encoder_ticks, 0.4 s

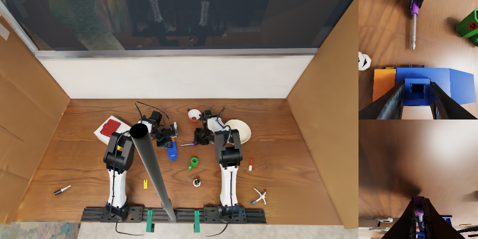R joints 7 127 89 -53 -25 89, 394 -128 25, -8 42 -91, -99 -15 1, 13. L joints -18 123 86 -45 36 57, 372 24 59, -9 -58 -81, -96 -16 22, 27. Camera -91 -44 1017, 55 2 -83, 1 -100 -1
2131,3495,3064,1447,1758,3059,13,1838,3448,3028,1531,2454,2692,27

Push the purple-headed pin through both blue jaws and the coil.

2157,3478,3041,1467,1750,3087,0,1839,3472,3017,1530,2401,2702,0
